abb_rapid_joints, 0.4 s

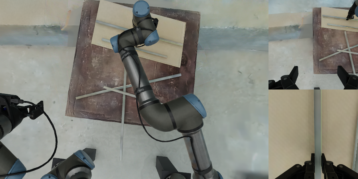R joints -63 -156 -32 -79 90 127, 849 -19 31, 2 0 -100, -98 17 -2, 16. L joints -47 -54 -111 -86 71 41, 376 357 422, 47 -3 -88, -2 -100 3, 88. Camera 366 -53 1231, 12 2 -99, 11 -99 -1
T_ROB_R: MoveAbsJ [-62.7,-156.4,-31.9,-79.2,90.0,127.1], vmax, fine, tool0;
T_ROB_R: g_MoveTo 16.5;
T_ROB_L: MoveAbsJ [-46.9,-54.1,-110.6,-86.0,71.4,40.7], vmax, fine, tool0;
T_ROB_L: g_MoveTo 87.6;

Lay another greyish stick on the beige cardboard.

T_ROB_R: MoveAbsJ [-62.6,-156.5,-32.7,-78.3,90.0,127.2], vmax, fine, tool0;
T_ROB_R: g_MoveTo 30.2;
